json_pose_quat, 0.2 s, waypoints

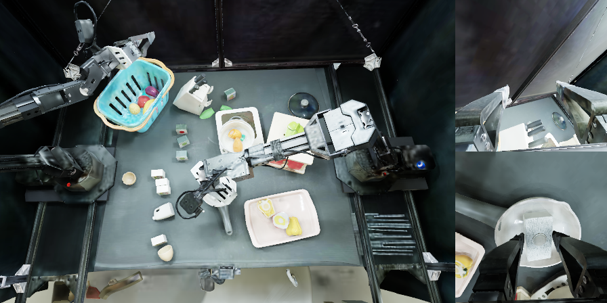R -69 24 31, -1 0 -100, 71 70 0, 38. L 292 203 314, 79 -61 -5, -46 -65 60, 68. Camera -267 -13 872, 36 0 -93, -3 -100 -1
{"right": {"position": [-0.069, 0.024, 0.031], "rotation": [0.005, -0.386, -0.923, 0.000], "gripper": 0.038}, "left": {"position": [0.292, 0.203, 0.314], "rotation": [0.416, 0.724, -0.005, 0.550], "gripper": 0.068}}

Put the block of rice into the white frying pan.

{"right": {"position": [-0.070, 0.024, 0.031], "rotation": [0.006, -0.386, -0.923, 0.001], "gripper": 0.050}}
